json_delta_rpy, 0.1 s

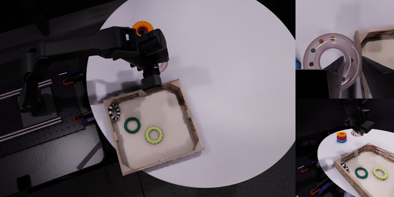R 489 -90 135, 49 -7 -87, -16 -99 -1, 23. Camera 340 -409 899, 10 28 -95, 94 -33 0

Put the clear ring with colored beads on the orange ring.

{"arm": {"position": {"x": 3.2, "y": 26.4, "z": -0.3}, "rotation": {"roll": 0.2, "pitch": 0.1, "yaw": 3.1}, "grip": 0.00}}
